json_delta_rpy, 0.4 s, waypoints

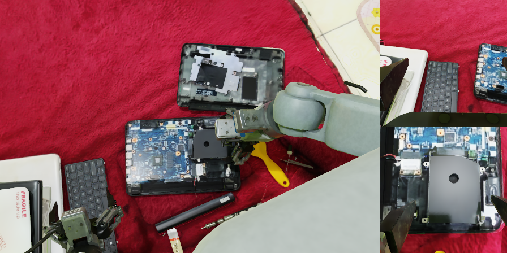R 312 -126 52, 19 40 -90, 95 -31 6, 86. L 302 198 226, 80 -14 -58, -16 -99 1, 101. Camera 101 56 1192, 23 -11 -97, -43 -90 0

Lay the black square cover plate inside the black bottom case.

{"right": {"position": {"x": 11.0, "y": 11.2, "z": -32.0}, "rotation": {"roll": 0.3, "pitch": 3.7, "yaw": -4.7}, "grip": 0.86}}
